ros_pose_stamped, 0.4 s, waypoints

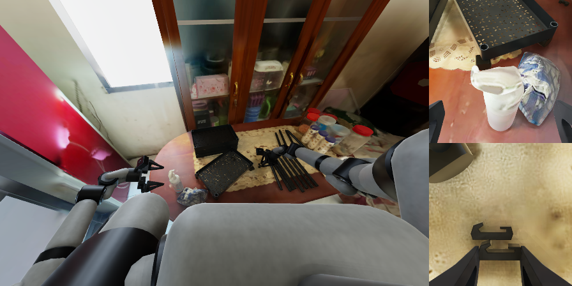R 526 -257 22, 4 36 -93, 99 -13 -1, 32. L 351 317 173, 26 -83 -50, -95 -30 0, 89. Base. Camera 65 60 691, 70 1 -72, 1 -100 0
right_pose: {position: {x: 0.5255, y: -0.2568, z: 0.0222}, orientation: {x: -0.741, y: -0.647, z: -0.134, w: 0.122}}
right_gripper: {position: 0.0322}
left_pose: {position: {x: 0.3515, y: 0.3165, z: 0.1729}, orientation: {x: 0.699, y: -0.511, z: 0.403, w: 0.297}}
left_gripper: {position: 0.0889}
base: {forward: 0.0000, left: 0.0000, turn_left: 0.000}

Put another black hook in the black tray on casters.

right_pose: {position: {x: 0.5238, y: -0.2470, z: 0.0913}, orientation: {x: -0.760, y: -0.626, z: -0.133, w: 0.115}}
right_gripper: {position: 0.0195}
left_pose: {position: {x: 0.3515, y: 0.3165, z: 0.1728}, orientation: {x: 0.698, y: -0.512, z: 0.403, w: 0.296}}
base: {forward: 0.0000, left: 0.0000, turn_left: -0.001}
